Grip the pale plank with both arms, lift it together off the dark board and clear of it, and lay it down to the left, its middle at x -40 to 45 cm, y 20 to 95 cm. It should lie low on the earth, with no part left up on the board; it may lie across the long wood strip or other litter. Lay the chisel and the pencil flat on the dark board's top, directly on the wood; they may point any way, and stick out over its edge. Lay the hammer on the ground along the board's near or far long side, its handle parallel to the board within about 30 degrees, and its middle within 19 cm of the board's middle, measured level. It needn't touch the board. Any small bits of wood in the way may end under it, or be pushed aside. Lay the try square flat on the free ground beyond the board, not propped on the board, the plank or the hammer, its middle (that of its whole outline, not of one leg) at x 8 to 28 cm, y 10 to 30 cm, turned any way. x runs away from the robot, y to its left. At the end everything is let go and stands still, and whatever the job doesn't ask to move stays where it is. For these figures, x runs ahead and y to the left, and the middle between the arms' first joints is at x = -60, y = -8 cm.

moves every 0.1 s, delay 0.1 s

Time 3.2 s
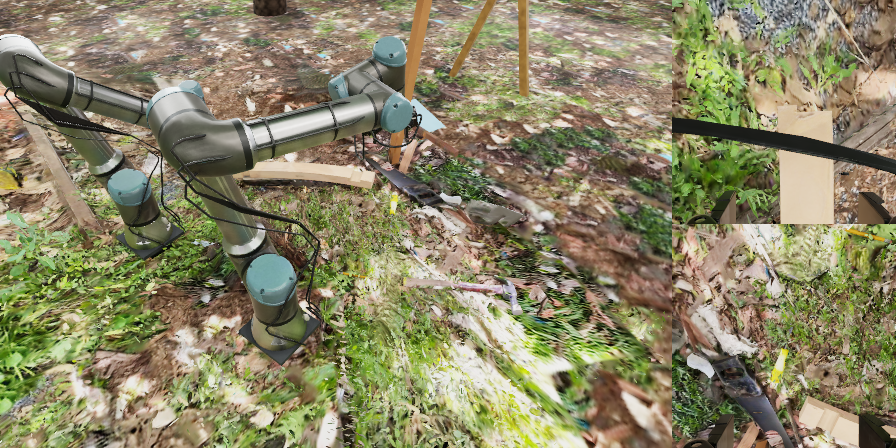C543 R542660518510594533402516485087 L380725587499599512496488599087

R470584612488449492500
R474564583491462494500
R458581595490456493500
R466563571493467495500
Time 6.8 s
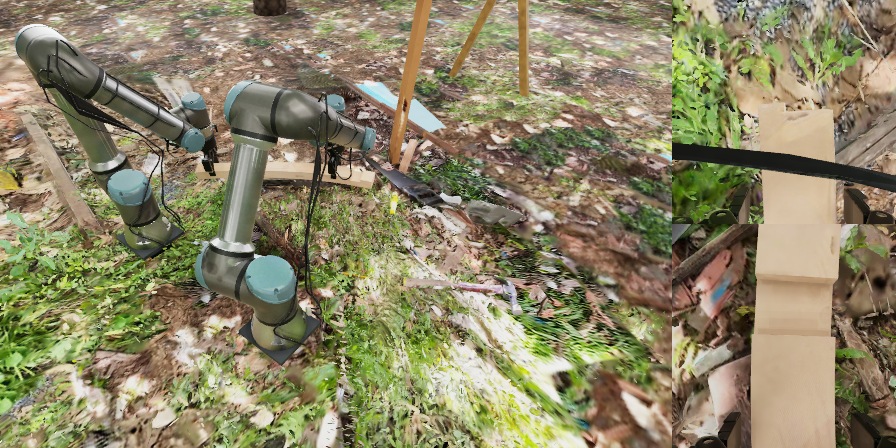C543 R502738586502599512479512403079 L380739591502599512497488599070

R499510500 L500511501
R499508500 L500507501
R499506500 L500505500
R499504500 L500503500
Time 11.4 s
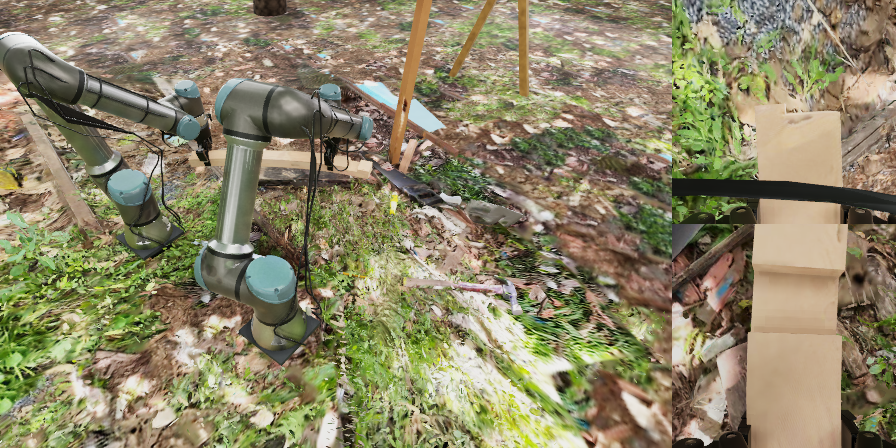C543 R497727583501599512477512403059 L376728591502599512500488599051

R477498488500503500490 L479499501
R477498488500503500490 L479500501500503500490
R477498488500503500490 L479500501
R477498488500503500490 L479500501500503500490
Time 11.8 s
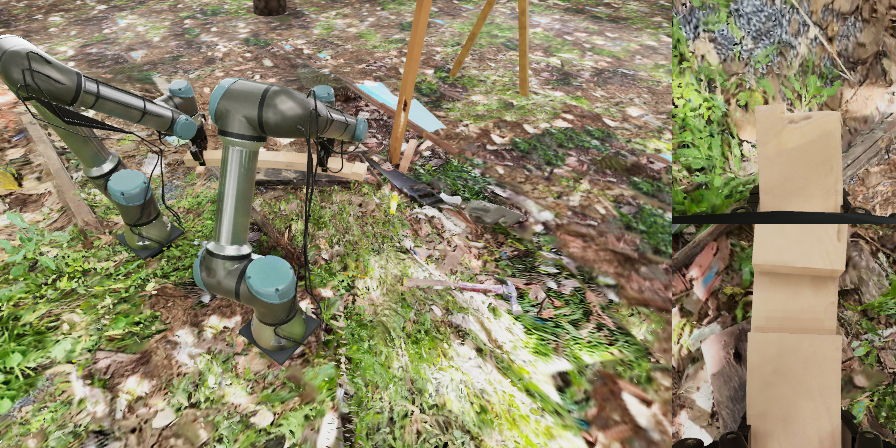C543 R492727581502599512475512404059 L371728591502599512502488599051

R477498488500503500490 L479499501500503500490
R477498488500503500490 L479499502500503500490
R477498488501503500490 L479499502500503500490
R477498488501503500490 L479499501500503500490
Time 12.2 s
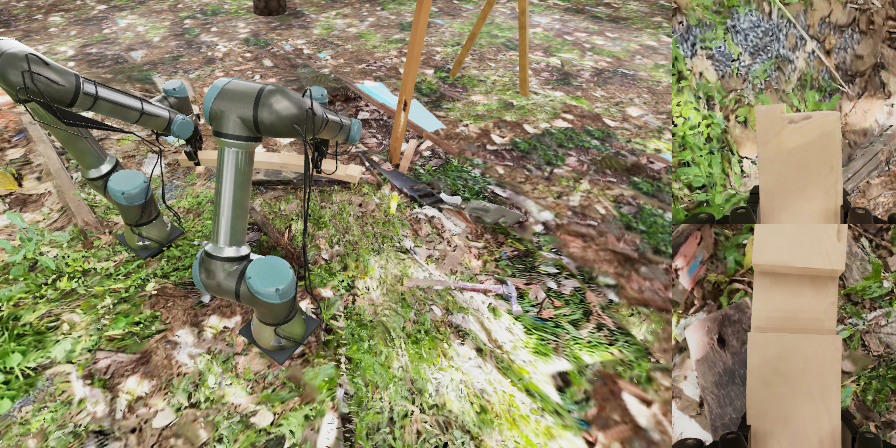C543 R487727578502599511472511405059 L366728592502599511504489599051

R478498488501503500490 L480499501
R478497488 L480499501500503500490
R478497488500503500490 L480500501
R477497488 L479500501500503500490
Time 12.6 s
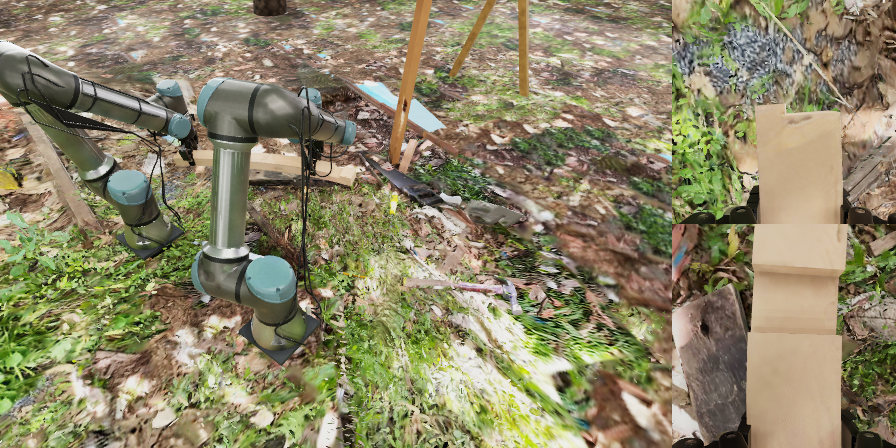C543 R482727575502599512470512405059 L361727592503599511507489599051

R477498488500503500490 L479500501
R477498488500503500490 L479500501501503500490
R477498488500503500490 L480499501501503500490
R477498488500503500490 L480499501501503500490
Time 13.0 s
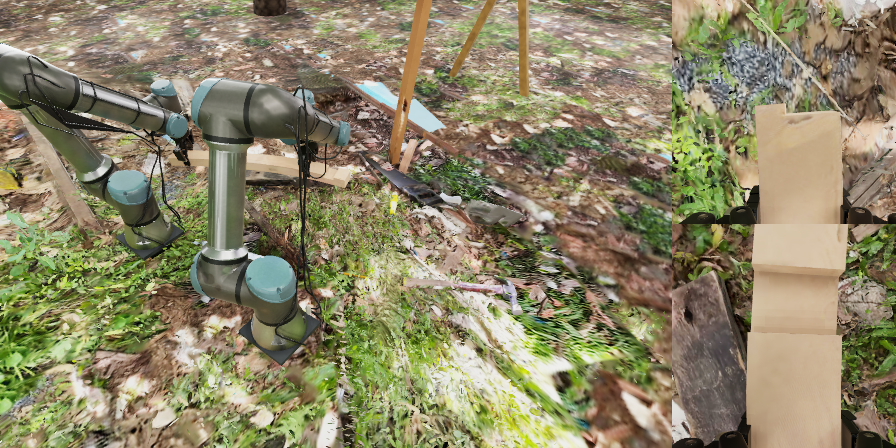C543 R477727572502599512468512406059 L356728592503599511509489599051

R477498488500503500490 L480499501500503500490
R477498488500503500490 L480499501500503500490
R477498488500503500490 L480499502
R477498488500503500490 L480499501500503500490
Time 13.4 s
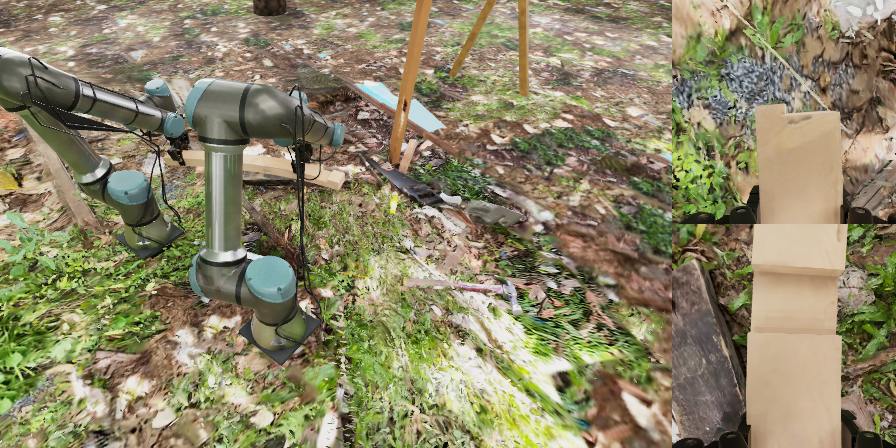C543 R471727569503599511465511407059 L352728592503599511512488599051

R478498488500503500490 L480499501
R478498488500503500490 L480499501500503500490
R477498488501503500490 L481499501
R477498488501503500490 L480499501500503500490
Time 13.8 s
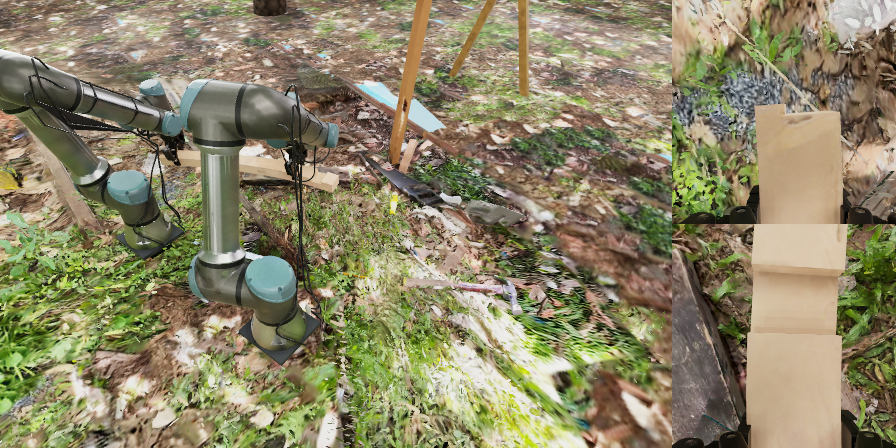C543 R466727567503599511463511408059 L347728592503599511514489598051

R478498488501503499490 L481499501
R477498488 L481499502501503500490
R478498488500503499490 L481499502501503500490
R477498488 L481499502501503500490
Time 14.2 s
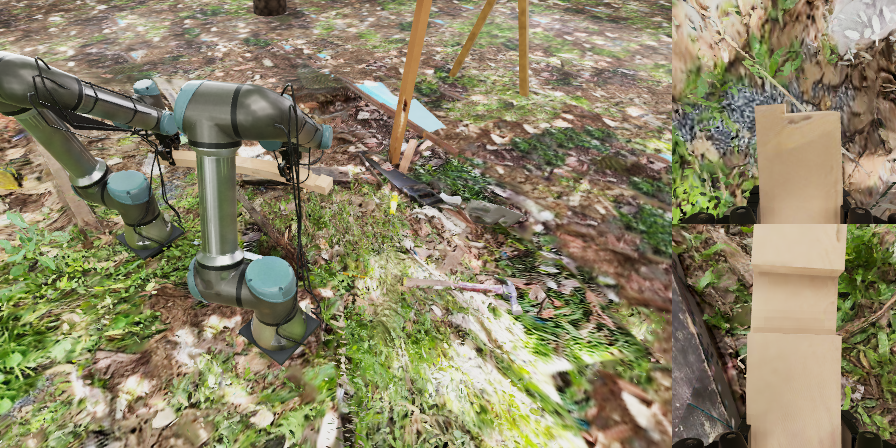C543 R461727564504599511461512409059 L342728592504599511516489598051

R477499488500503500490 L481499502500503500490
R477499488 L481499502500503500490
R477499488500503500490 L481499502
R477499488 L481499502500503500490
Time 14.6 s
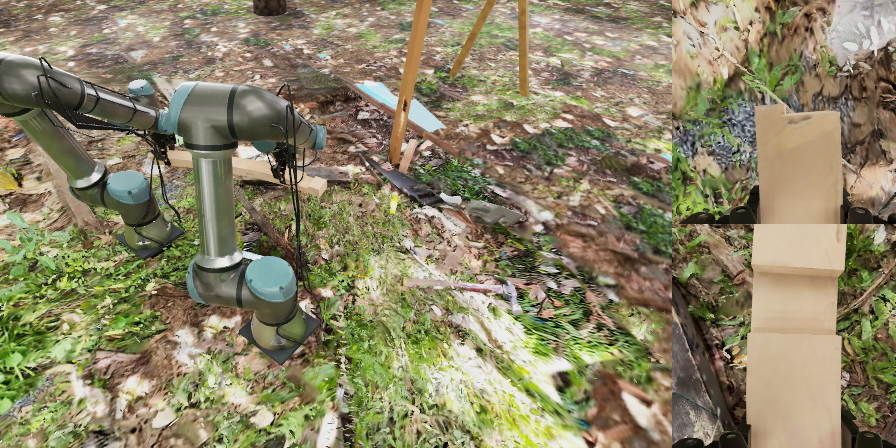C543 R456727561504599511459512410059 L338728592504599511519488598051

R477498488500503500490 L481499501
R477498488 L481499501500503500490
R477498488500503500490 L481499502
R477499488500503500490 L481499502501503500490
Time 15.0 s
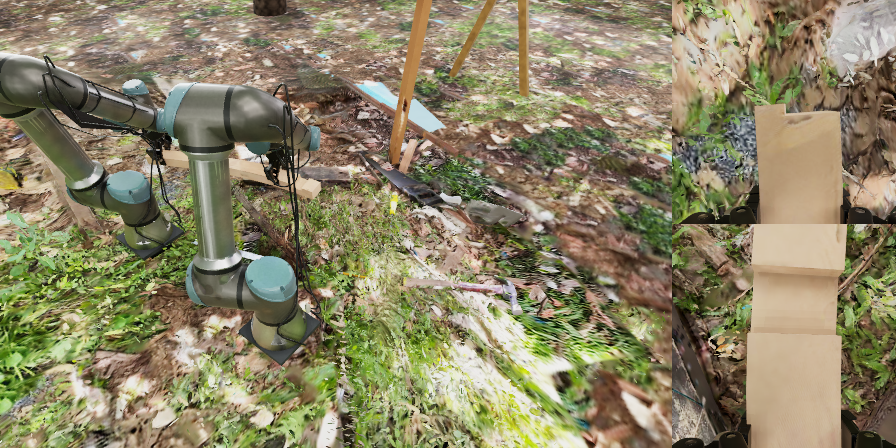C543 R450727558504599511457512411059 L334728592504599511521489597051

R477499488500503500490 L482499502501503500490
R477499488500503500490 L482500502501503500490
R477500488500503500490 L482500502501503500490
R477501488500503500490 L482501503500503500490
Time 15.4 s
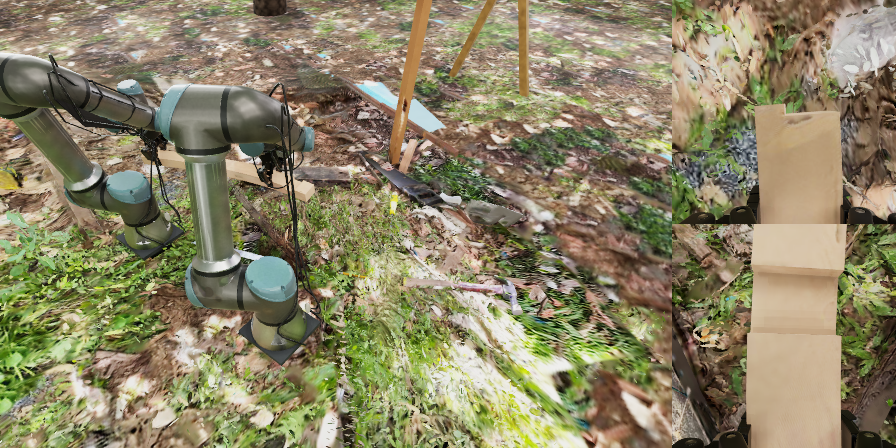C543 R445727556505599511455512412059 L329728592505599511523488597051

R477501488500503500490 L483501503500503500490
R478502488500503500490 L483502503500503500490
R478503488501503500490 L483503503500503500490
R478504488501503500490 L484504503501503500490
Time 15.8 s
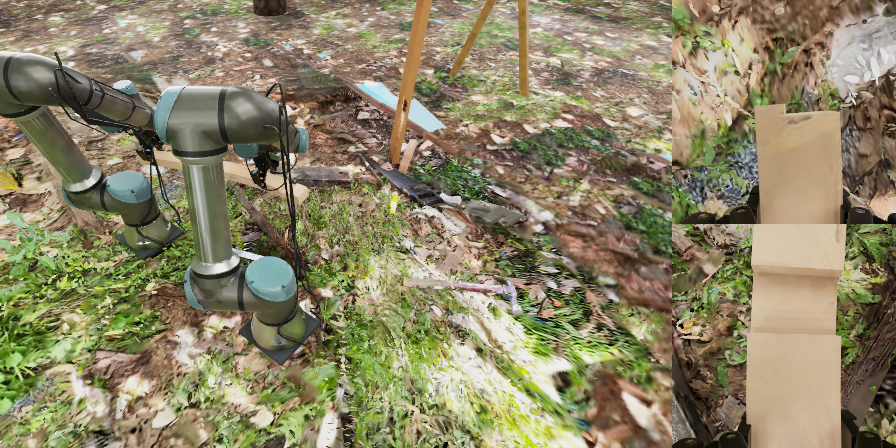C543 R440728553505599510452512413059 L325728593505599510526489596051

R478505487501503500490 L484505504501504500490
R478506487500504500490 L485506504501504500490
R479507487500504500490 L485507504500504500490
R479508488500504500490 L486508505500504500490
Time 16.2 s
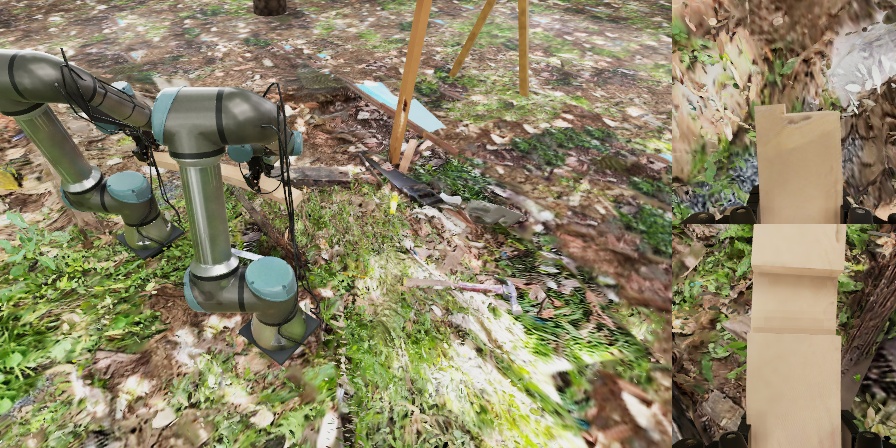C543 R435729550505599511450512414059 L321730593505599511529488595051

R480509488500504500490 L487510505500504500490
R481511489500503500490 L487512504
R482512491499502500490 L487514502499502500490
R484513492498501500490 L488517500
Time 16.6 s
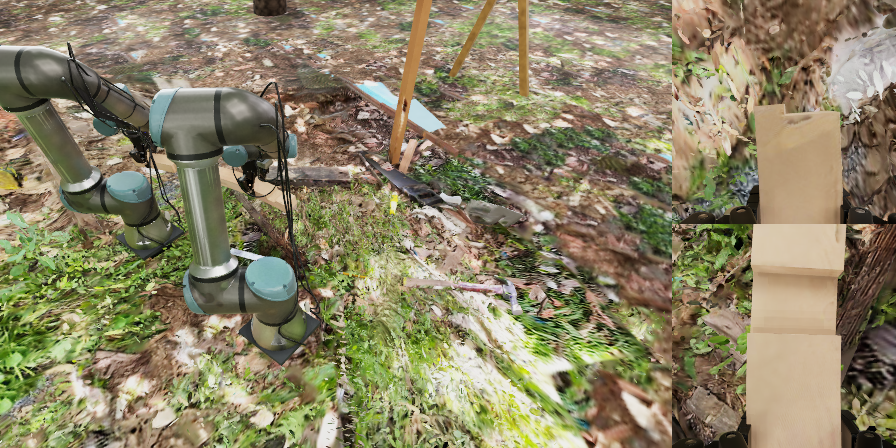C543 R431731548506599511447512416059 L318732594506599510532488594051

R485514493 L488519499498501500490
R487515494497500500490 L489520498497500500490
R488515495497500500490 L490521498497500500490
R489516495496500500490 L491522498497500500490
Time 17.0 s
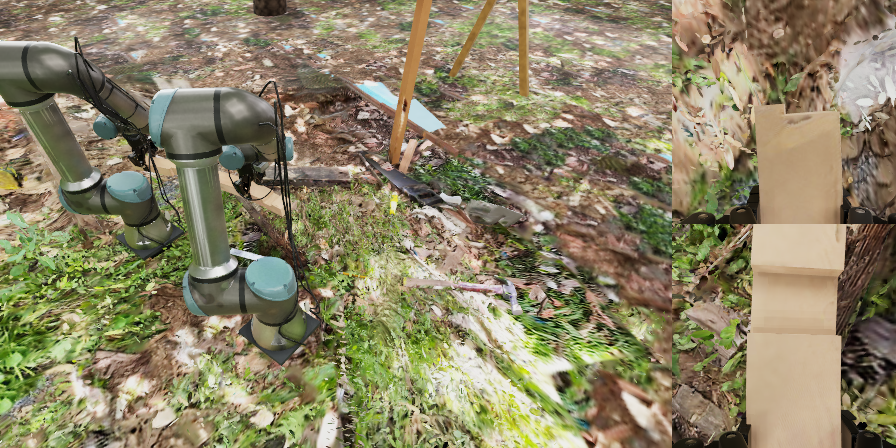C543 R427734546506599509446511416059 L315737594506599508532490594051

R490516496496500500490 L492522498497500499490
R492517496496500500490 L493523498
R493517497497500500490 L494523499497500499490
R494518497497500500490 L495523499
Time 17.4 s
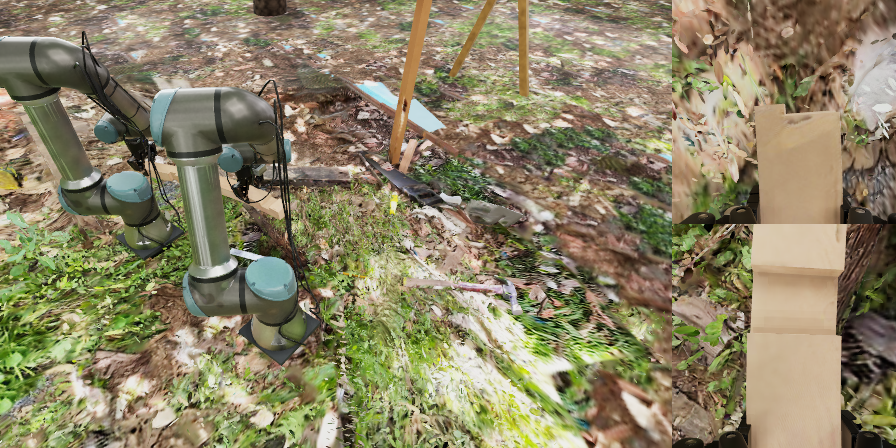C543 R425738545506600506446509416059 L313742593506600506532493594051

R495518497 L496523500497500500490
R495518498497500500490 L497523500
R496518498 L497524500
R497518498 L498523500498500500490
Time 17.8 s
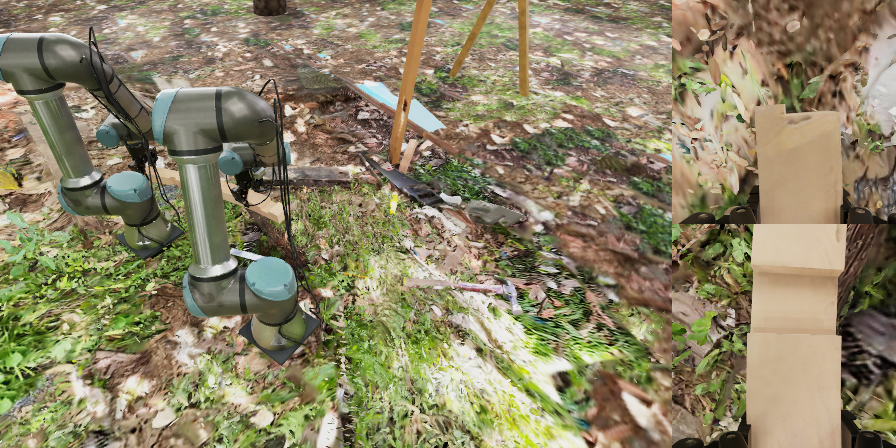C543 R424743545506600504446507416059 L312748592507600503532495594051

R497518499497500500490 L498522500
R498516499 L499519500
R498515499 L499517500
R499511499499500500521 L499511501499500500520
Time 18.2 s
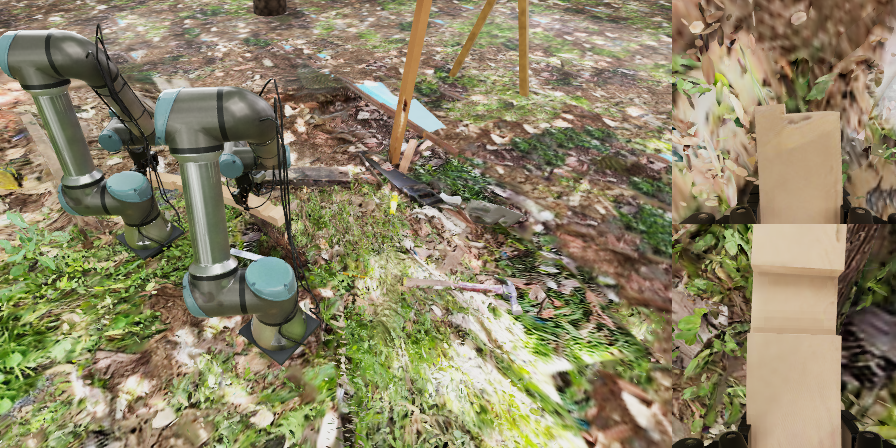C543 R424747545507600502446505416059 L312753592507600502532496595051

R499507499500500500521 L500507501500500500520
R499503499500500500521 L500503501500500500520
R499501499500500500521 L500501501500500500520
R498494498500500500520 L500494501500500500514
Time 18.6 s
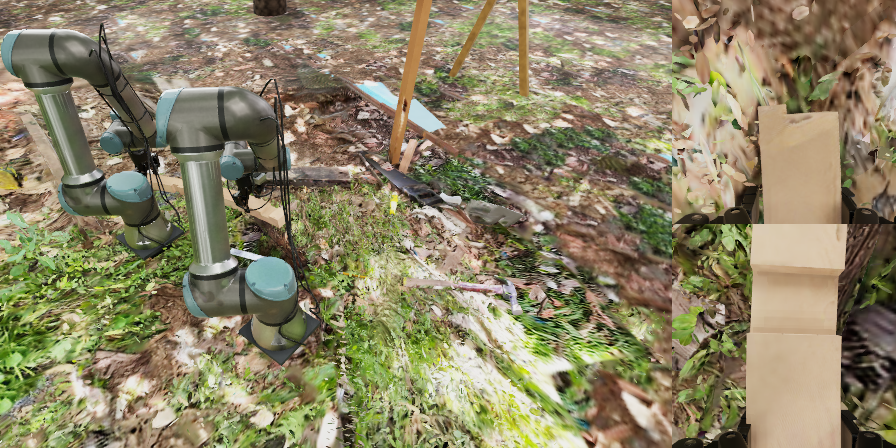C543 R424749545507600502446505416067 L312756592507600501532496595064

R498488498500500500505 L500488501
R498482498 L500482501
R498478499 L500479501
R499476499 L500478501
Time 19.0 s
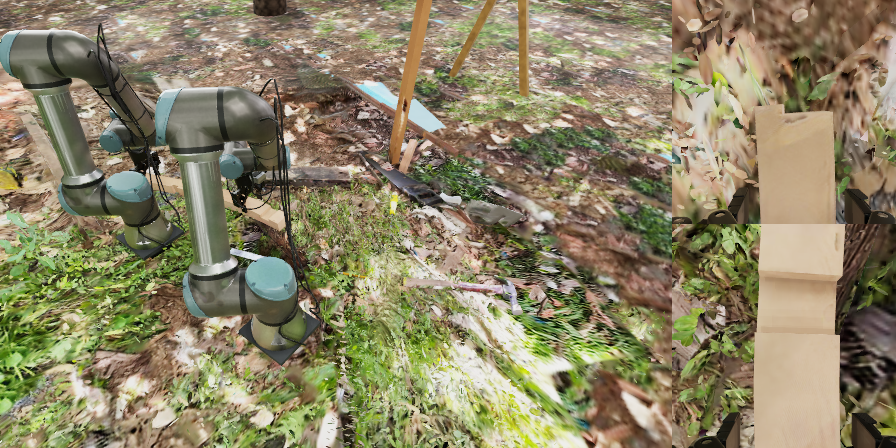C543 R424747545507600502446505416080 L312754592507600501532497595071

R499476499 L500478501
R499475499 L500477501
R499475500 L500476501
R499474500 L500476501
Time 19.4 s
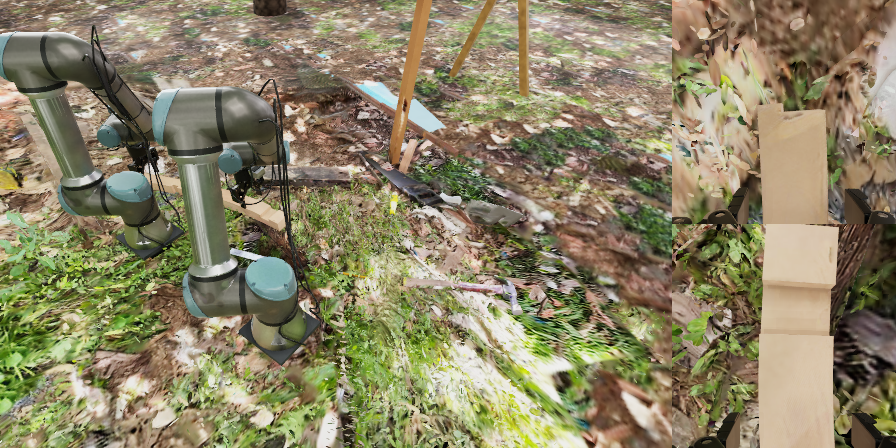C543 R424742545507600502446505416080 L312749592507600501532497595071

R499475500 L500476501
R499481500 L499481501
R499486500 L499485500
R499492499 L500490500
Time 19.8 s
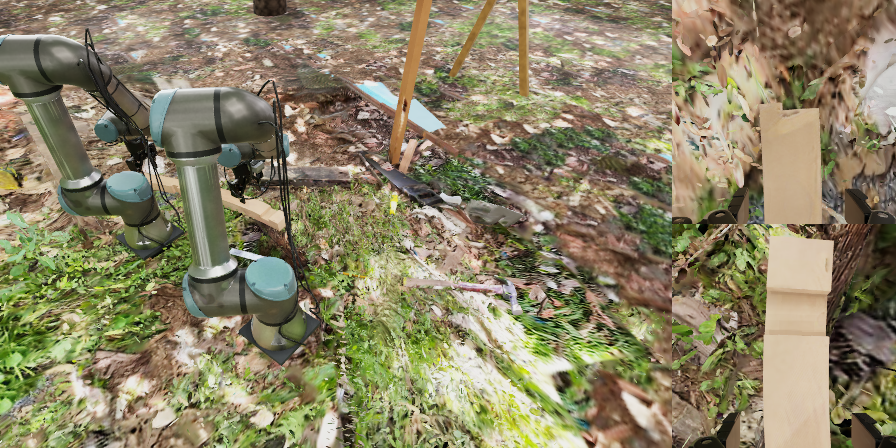C543 R424736545507600502446505416080 L312743592507600501532497595071

R499495499 L500492500
R499497499 L500494501
R499497500 L500494501
R499498500 L500494501
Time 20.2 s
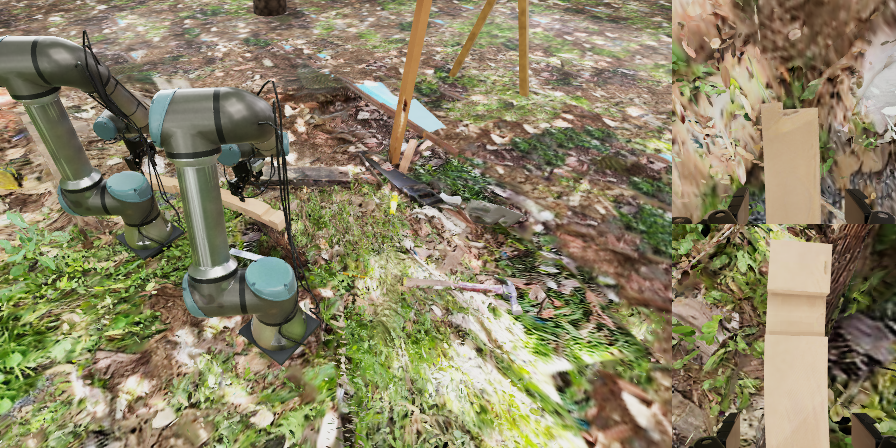C543 R424735545507600502446505416080 L312741592507600501532497595071

L500494501
L500494501
L500495501
L500495501
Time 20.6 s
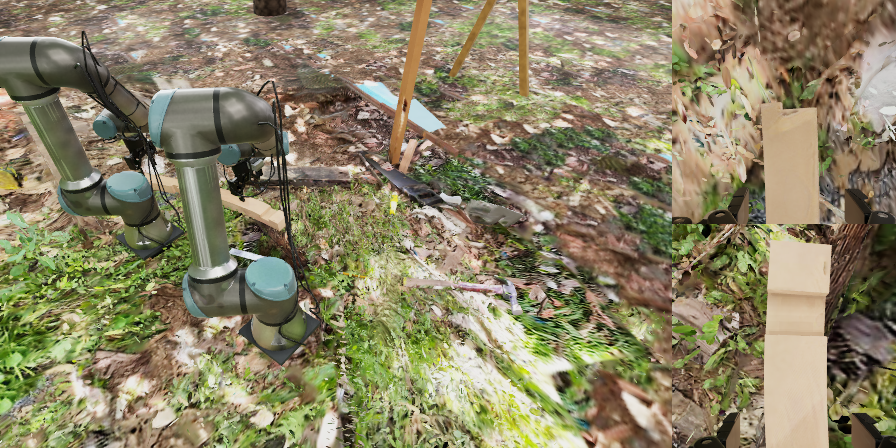C543 R424735545507600502446505416080 L312740592507600501532497595071

L500496501
L500497501
L500498501
hold
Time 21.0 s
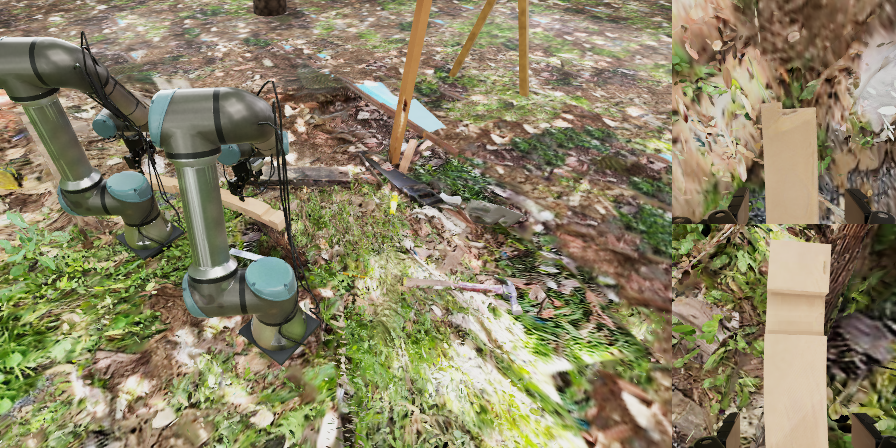C543 R424735545507600502446505416080 L312740592507600501532497595071

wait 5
R507501504499502500500
R529502515500509501500
R562503530500518501500
R603506544500530502500
R645508552500540503500
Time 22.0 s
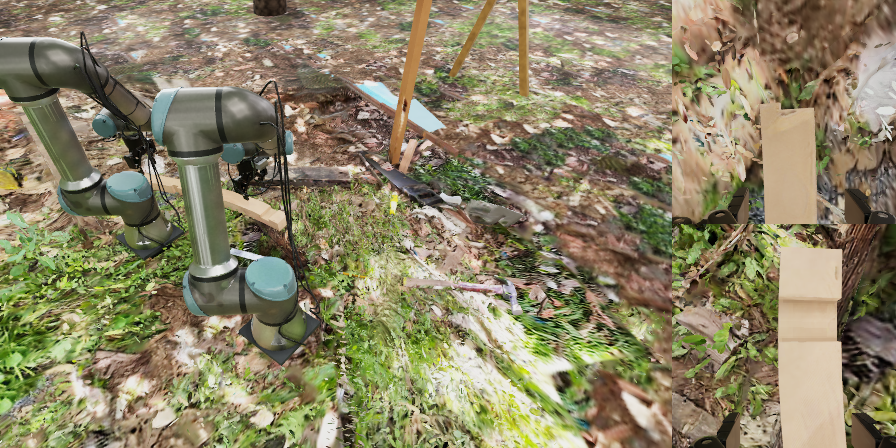C543 R430735548506600501441505420080 L312739593507600501532496595071

R624507542500534502500
R653509538500541503500
R616507524500530502500
R648509518500538502500
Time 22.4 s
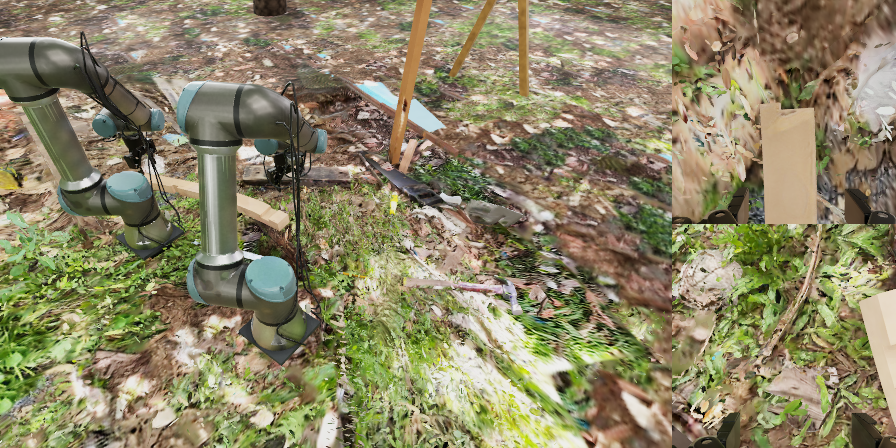C543 R462737560505600500419504441080 L312739593507600501532496595071

R615507510500529502500
R649509502501537502500
R615507498501528502500
R644510487501535502500
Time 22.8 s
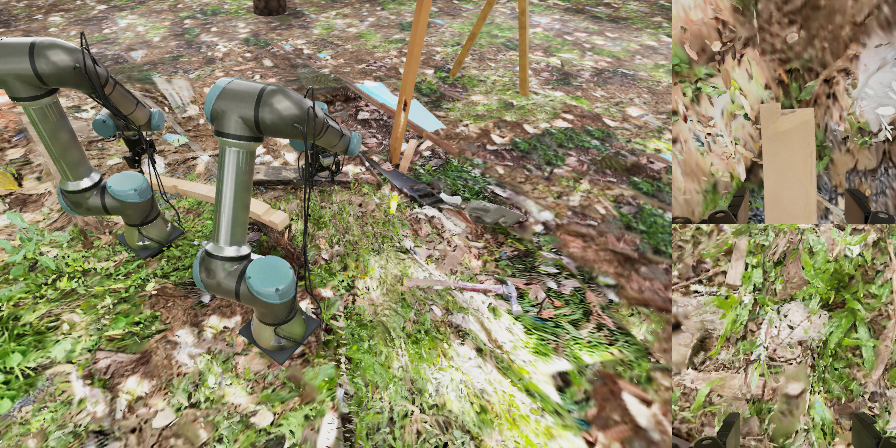C543 R493739564503600499406502466080 L312739593507600501532496595071

R610508487501527501500
R632510475501532502500
R599508479500524501500
R612509469500527502500
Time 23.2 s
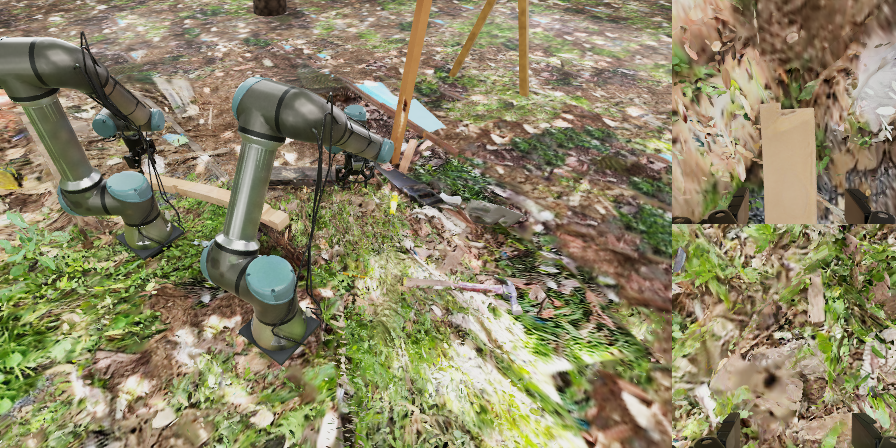C543 R523741562501600500400501491080 L312739593507600501532496595071

R608509465500526501500
R594508467501523501500
R568506474501517501500
R542503483500511501500
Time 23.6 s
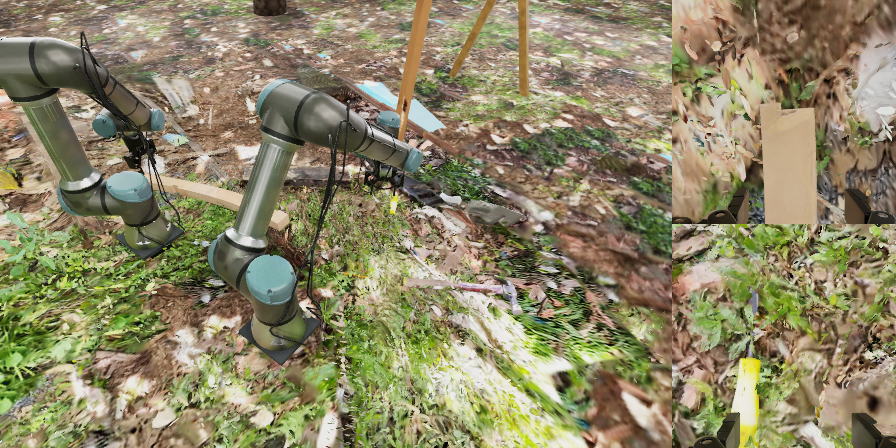C543 R548743555500600500401500512080 L312739593507600501532496595071

R522502490500506501500
R511501495
R505501497
R503500498
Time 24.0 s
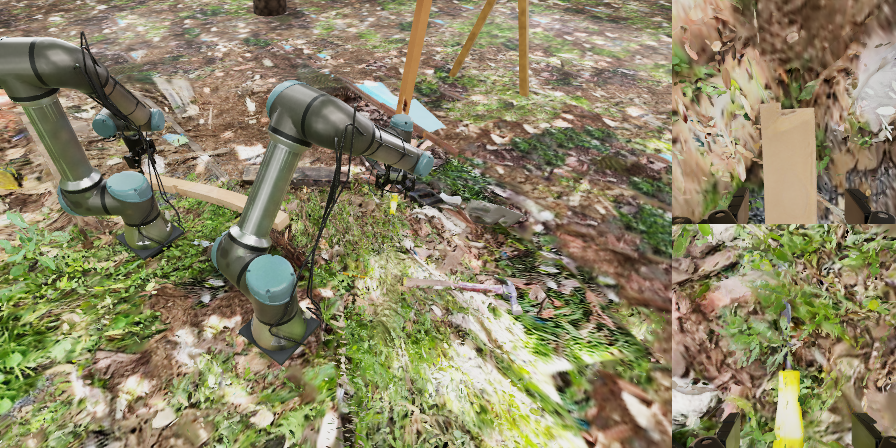C543 R556743552500600500402500519080 L312739593507600501532496595071

R501500499
hold
hold
hold
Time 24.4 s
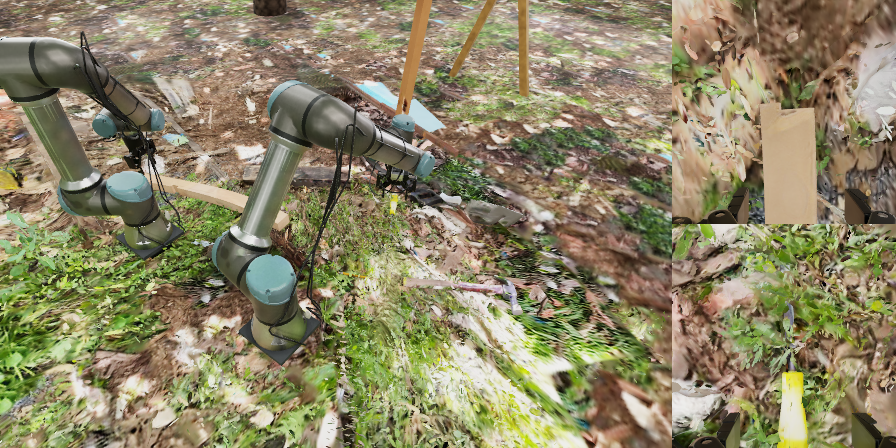C543 R557743551499600500402499519080 L312739593507600501532496595071

hold
R499505501500500499489
R499510501500500499489
R500514501500499499477
R499518501500499500477
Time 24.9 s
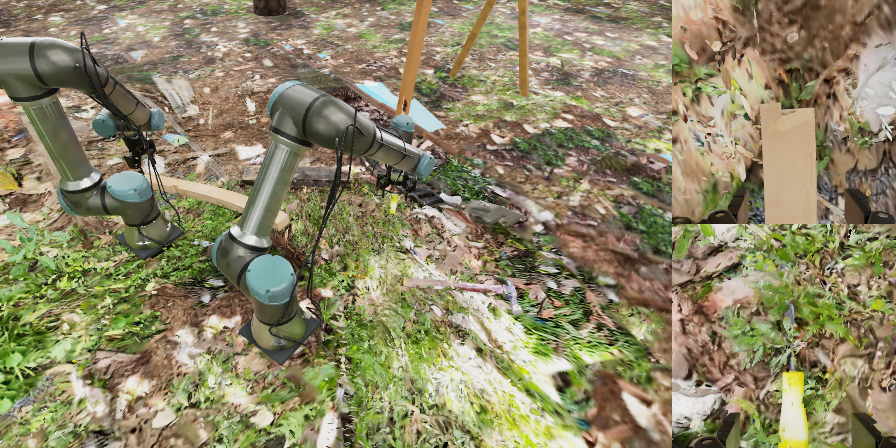C543 R557744552500600500402500519076 L312739593507600501532496595071

R499519501500499500473
R499520501500499500477
R499520501500500500485
R499520501500500500489
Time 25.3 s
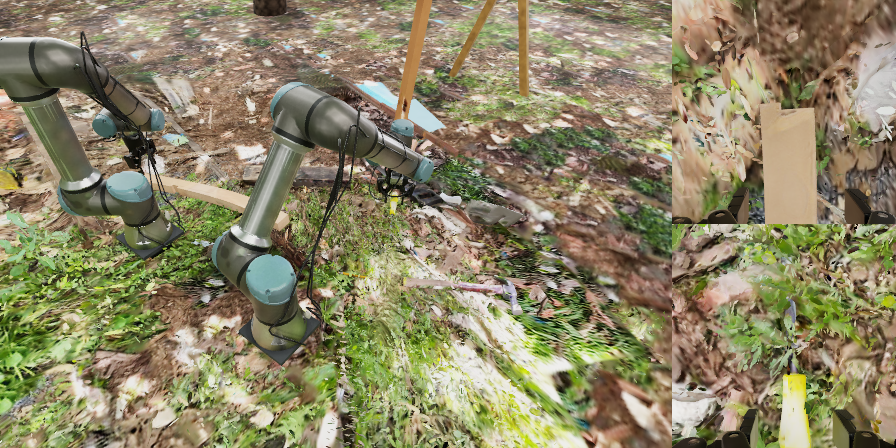C543 R557748552500600500402500519053 L312739593507600501532496595071

R499520501
R499520501
R499517501
R499514501
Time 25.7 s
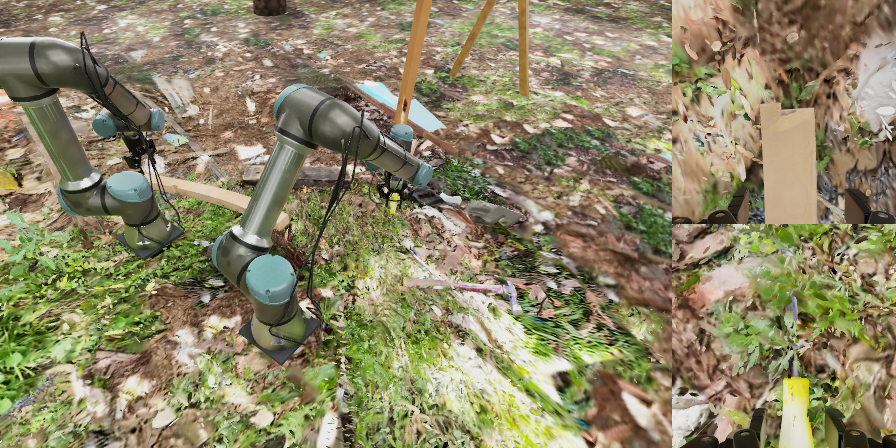C543 R557753552500600500402500519046 L312739593507600501532496595071

R499510500
R499508500
R498505500
R499504500
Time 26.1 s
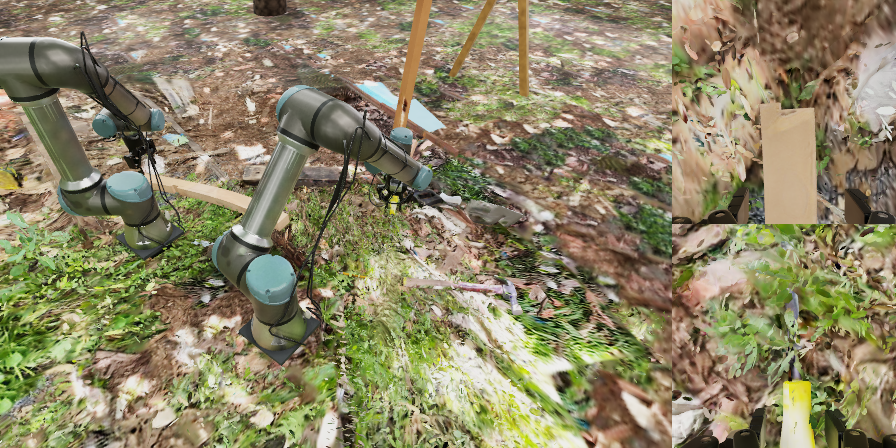C543 R557756552500600500402500519046 L312739593507600501532496595071

R499503500500500500486
R499502500500500500486
R499501500500500500460
R499501500500500500460
